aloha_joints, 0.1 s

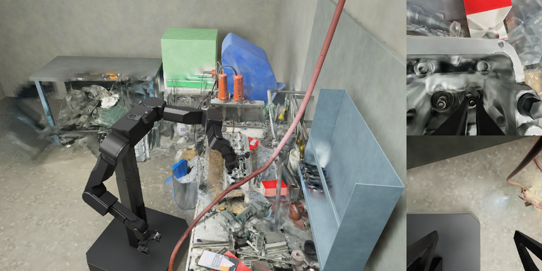R joints 25 8 -3 -87 -8 4 36, 314 -269 -327, 44 0 -90, 0 -100 0, 99. L joints 84 -11 -81 78 112 81 -38, 697 35 115, 45 -6 -89, 27 -94 20, 9. Torso joints 28. Base. Camera 983 -1187 1214, -30 77 -56, 93 37 0
[1.468, -0.200, -1.407, 1.367, 1.949, 1.409, -0.661, 0.09, 0.441, 0.147, -0.056, -1.515, -0.144, 0.064, 0.626, 0.99, 0.028, 0.000, 0.000, 0.000]

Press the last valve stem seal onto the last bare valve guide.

[1.462, -0.200, -1.405, 1.364, 1.950, 1.409, -0.662, 0.04, 0.441, 0.147, -0.056, -1.515, -0.144, 0.064, 0.626, 0.99, 0.028, 0.000, 0.000, 0.000]
